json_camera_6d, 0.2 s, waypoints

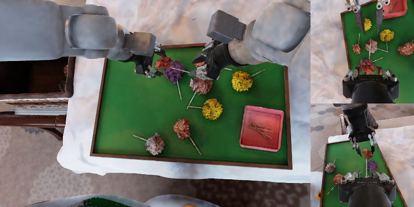R 95 -90 704, -37 8 93, 30 -93 20, 33. L 23 -108 788, 48 10 87, -18 98 -2, 48. Camera 914, -28 -29 -91
{"right": {"position": [0.095, -0.090, 0.704], "rotation": [-0.879, -0.356, -0.318, 0.304, -0.931, 0.204], "gripper": 0.033}, "left": {"position": [0.023, -0.108, 0.788], "rotation": [0.856, 0.149, -0.495, -0.180, 0.983, -0.017], "gripper": 0.048}}

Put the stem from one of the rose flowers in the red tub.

{"right": {"position": [0.098, -0.090, 0.723], "rotation": [-0.879, -0.357, -0.317, 0.304, -0.931, 0.203], "gripper": 0.033}, "left": {"position": [0.023, -0.108, 0.787], "rotation": [0.857, 0.151, -0.494, -0.182, 0.983, -0.016], "gripper": 0.004}}
